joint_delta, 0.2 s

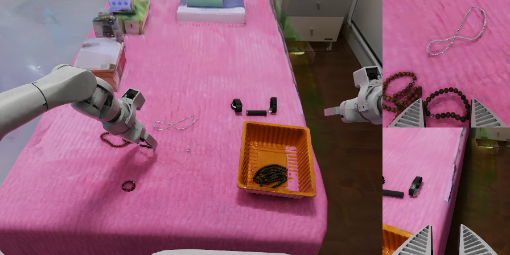R joints 26 -74 -75 -96 97 -45 -15, 712 -358 153, 70 12 -71, 18 -98 1, 35. L joints -38 51 97 -82 -99 53 10, 675 216 41, 42 -20 -88, -42 -91 0, 63. Camera -57 21 805, 72 5 -69, 5 -100 -2

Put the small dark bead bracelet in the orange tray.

R500500500500500500500502 L472499486486458534534496
